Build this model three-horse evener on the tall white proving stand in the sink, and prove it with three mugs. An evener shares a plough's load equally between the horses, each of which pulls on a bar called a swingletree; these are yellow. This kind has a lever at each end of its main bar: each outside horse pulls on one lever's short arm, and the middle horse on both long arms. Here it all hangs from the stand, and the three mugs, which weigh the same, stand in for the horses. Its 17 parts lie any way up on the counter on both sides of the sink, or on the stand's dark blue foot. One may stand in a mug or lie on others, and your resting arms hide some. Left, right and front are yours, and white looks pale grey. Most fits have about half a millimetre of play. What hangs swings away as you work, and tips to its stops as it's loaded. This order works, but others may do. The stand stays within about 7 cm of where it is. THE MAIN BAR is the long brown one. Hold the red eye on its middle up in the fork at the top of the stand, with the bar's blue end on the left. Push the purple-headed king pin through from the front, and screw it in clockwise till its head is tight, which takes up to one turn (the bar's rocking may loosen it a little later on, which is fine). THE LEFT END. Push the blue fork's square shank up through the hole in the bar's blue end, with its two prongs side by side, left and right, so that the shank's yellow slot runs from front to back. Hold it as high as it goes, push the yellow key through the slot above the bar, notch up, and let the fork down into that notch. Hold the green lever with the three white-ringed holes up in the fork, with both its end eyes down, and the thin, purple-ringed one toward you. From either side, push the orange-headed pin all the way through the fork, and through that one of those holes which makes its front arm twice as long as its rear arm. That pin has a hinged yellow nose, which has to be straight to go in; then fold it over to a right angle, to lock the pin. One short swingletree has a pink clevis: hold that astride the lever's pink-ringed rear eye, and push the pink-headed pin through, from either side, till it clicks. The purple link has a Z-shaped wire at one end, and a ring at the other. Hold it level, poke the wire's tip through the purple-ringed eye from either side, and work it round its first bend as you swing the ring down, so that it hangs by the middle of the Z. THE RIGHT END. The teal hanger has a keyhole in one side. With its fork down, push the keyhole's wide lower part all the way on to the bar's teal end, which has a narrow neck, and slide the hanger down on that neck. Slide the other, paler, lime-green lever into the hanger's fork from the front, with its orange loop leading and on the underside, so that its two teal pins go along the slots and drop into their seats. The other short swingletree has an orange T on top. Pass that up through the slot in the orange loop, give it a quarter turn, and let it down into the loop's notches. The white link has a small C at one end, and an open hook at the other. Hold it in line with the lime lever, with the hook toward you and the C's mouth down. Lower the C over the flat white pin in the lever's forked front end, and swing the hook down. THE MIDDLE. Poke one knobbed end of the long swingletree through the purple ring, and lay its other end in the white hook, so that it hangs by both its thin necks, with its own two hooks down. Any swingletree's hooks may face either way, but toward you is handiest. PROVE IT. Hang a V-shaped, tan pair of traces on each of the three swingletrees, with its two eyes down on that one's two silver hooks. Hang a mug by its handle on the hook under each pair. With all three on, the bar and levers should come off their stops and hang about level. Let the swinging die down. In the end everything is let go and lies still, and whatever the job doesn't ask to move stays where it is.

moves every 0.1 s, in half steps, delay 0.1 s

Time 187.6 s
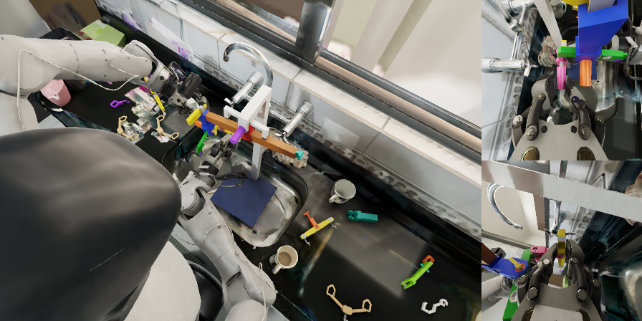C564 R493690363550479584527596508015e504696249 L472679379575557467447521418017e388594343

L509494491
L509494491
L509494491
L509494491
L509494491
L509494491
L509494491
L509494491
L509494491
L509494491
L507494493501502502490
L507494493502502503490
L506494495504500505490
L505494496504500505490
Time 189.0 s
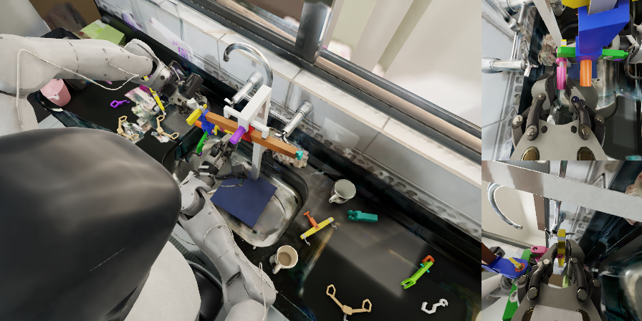C564 R493690364550479584527596508015e504696249 L472679379573560468446522418017e389593342

L504494495502500503490
L502496496501498502490
L504498495499496498490
L505498496496496495490
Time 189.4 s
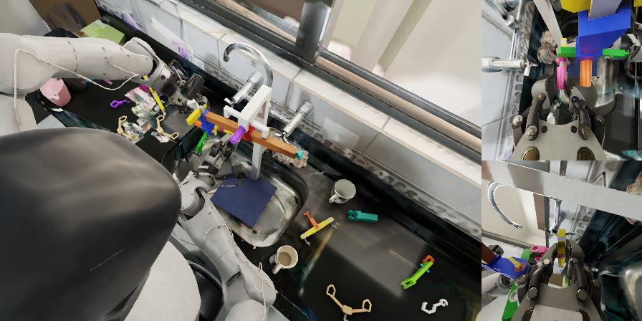C564 R493690364550479584527596508015e504696249 L472679379572562470447522418017e389591341

L505498496495500494490
L506498495494502492490
L508498497495506494490
L508498497496508495490
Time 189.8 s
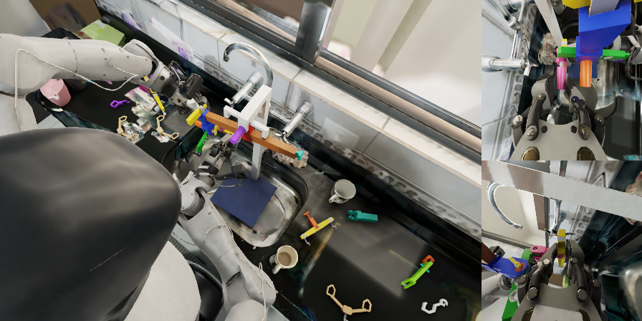C564 R493690364550479584527596508015e504696249 L472679379574559468447522418017e389592342

L508498497500506500490
L506496495502504503490
L506496495504502505490
L505496494
